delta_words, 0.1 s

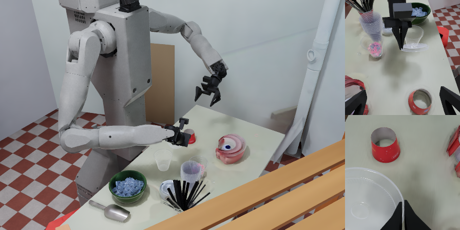R 62 1051 1299, 33 70 63, 90 -4 -42, 3. L 166 919 1466, -47 51 -72, -84 1 55, 89. Camera 1175, 0 56 83, 100 0 0

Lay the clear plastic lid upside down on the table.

R right 6 down 11 tipnear 14 ccw 2 tipleft 6 close 3 L right 0 open 1
